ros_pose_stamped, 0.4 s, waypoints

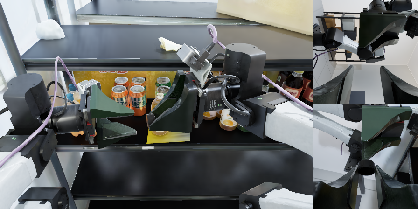R 113 3 567, -20 98 -2, 98 20 -2, 28. L 106 55 567, 20 -98 1, 2 2 100, 46. Camera -243 1 862, 81 -1 -59, -1 -100 0
right_pose: {position: {x: 0.1128, y: 0.0032, z: 0.5669}, orientation: {x: -0.457, y: -0.548, z: -0.435, w: 0.549}}
right_gripper: {position: 0.0280}
left_pose: {position: {x: 0.1064, y: 0.0549, z: 0.5673}, orientation: {x: 0.699, y: 0.081, z: 0.063, w: 0.708}}
left_gripper: {position: 0.0459}

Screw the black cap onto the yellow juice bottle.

right_pose: {position: {x: 0.1147, y: 0.0043, z: 0.5647}, orientation: {x: -0.460, y: -0.546, z: -0.432, w: 0.551}}
right_gripper: {position: 0.0000}
left_pose: {position: {x: 0.1090, y: 0.0492, z: 0.5660}, orientation: {x: 0.699, y: 0.081, z: 0.067, w: 0.707}}
left_gripper: {position: 0.0464}
